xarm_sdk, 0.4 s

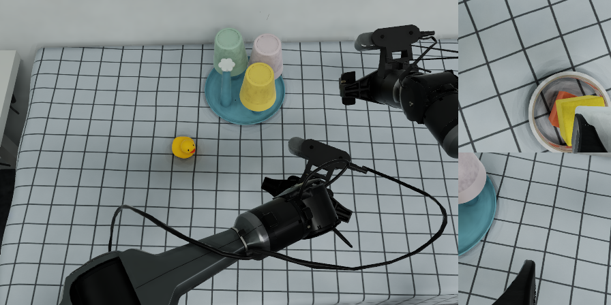R 457 -249 183, 64 6 -77, 9 -100 -1, 82. L 268 -122 121, 38 -20 -91, -46 -89 0, 26. Camera 34 29 845, 41 -3 -91, -7 -100 0
right.set_servo_cartesian([456.5, -249.0, 182.7, -179.5, -40.0, 4.9])
right.set_gripper_position(703)
left.set_servo_cartesian([268.0, -122.0, 121.2, 179.7, -25.1, -27.2])
left.set_gripper_position(220)

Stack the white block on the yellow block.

right.set_servo_cartesian([456.5, -249.1, 182.8, -179.6, -40.0, 4.9])
right.set_gripper_position(704)
left.set_servo_cartesian([268.4, -121.7, 105.0, 179.7, -25.2, -27.0])
left.set_gripper_position(182)
